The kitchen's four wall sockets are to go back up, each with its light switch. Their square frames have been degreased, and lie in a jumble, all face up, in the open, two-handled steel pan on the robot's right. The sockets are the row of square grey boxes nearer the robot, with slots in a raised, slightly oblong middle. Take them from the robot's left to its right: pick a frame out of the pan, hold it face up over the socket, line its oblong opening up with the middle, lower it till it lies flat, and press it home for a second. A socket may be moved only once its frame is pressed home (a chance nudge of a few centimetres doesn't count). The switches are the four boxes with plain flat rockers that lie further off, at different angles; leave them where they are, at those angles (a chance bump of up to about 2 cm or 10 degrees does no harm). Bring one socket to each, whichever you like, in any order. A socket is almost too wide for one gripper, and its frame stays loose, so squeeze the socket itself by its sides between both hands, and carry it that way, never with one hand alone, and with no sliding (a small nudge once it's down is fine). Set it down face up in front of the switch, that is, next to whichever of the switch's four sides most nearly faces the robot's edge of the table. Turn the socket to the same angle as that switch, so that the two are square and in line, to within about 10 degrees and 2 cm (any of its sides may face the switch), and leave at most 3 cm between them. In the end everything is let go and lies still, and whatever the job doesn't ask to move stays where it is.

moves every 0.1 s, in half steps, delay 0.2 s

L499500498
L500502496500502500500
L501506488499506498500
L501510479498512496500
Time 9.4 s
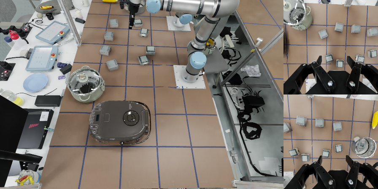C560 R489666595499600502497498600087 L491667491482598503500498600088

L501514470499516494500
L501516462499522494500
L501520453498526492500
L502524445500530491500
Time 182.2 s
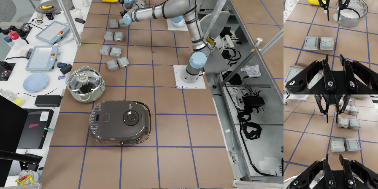C560 R472721638509586450401500484043 L481721596492587549599500516044

R502496504
hold
hold
L498502501
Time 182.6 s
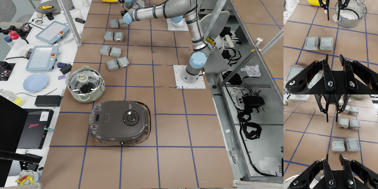C560 R473720638509586450401500484043 L481720595492587549599500516044

L499502503
L499502503
hold
L498504501
L498504501
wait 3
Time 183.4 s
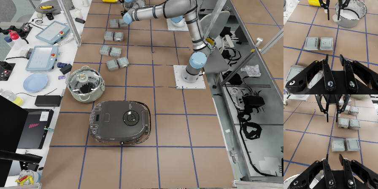C560 R473720639509586450401500484043 L481720596492587549599500516044

hold
hold
hold
hold
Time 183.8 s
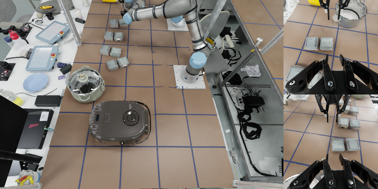C560 R473720639508586450401500484043 L481720596492587549599500516044

hold
hold
hold
hold
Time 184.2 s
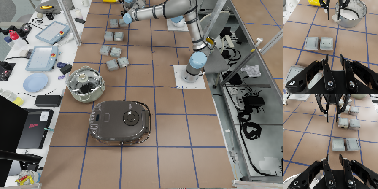C560 R473720639509586450401500484043 L481720596492587549599500516044

hold
hold
hold
hold
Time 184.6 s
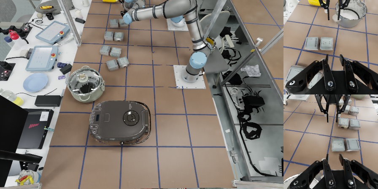C560 R473720638509586450401500484043 L481720596492587549599500516044

done
